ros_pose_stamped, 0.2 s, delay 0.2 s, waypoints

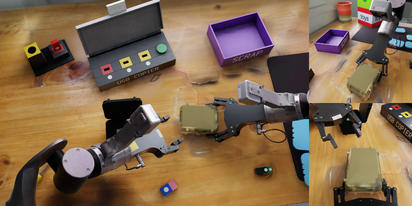R 376 -142 16, 7 84 -55, 100 -9 -1, 70. L 344 -34 54, 41 -76 -50, -88 -47 0, 56. Camera 125 14 812, 36 -2 -93, -5 -100 0
right_pose: {position: {x: 0.3763, y: -0.1415, z: 0.0164}, orientation: {x: -0.650, y: -0.591, z: -0.350, w: 0.324}}
right_gripper: {position: 0.0700}
left_pose: {position: {x: 0.3439, y: -0.0341, z: 0.0537}, orientation: {x: 0.743, y: -0.445, z: 0.429, w: 0.258}}
left_gripper: {position: 0.0557}

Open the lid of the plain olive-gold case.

right_pose: {position: {x: 0.3748, y: -0.1409, z: 0.0149}, orientation: {x: -0.653, y: -0.589, z: -0.351, w: 0.322}}
right_gripper: {position: 0.0468}
left_pose: {position: {x: 0.3444, y: -0.0339, z: 0.0541}, orientation: {x: 0.743, y: -0.444, z: 0.430, w: 0.258}}
left_gripper: {position: 0.0550}
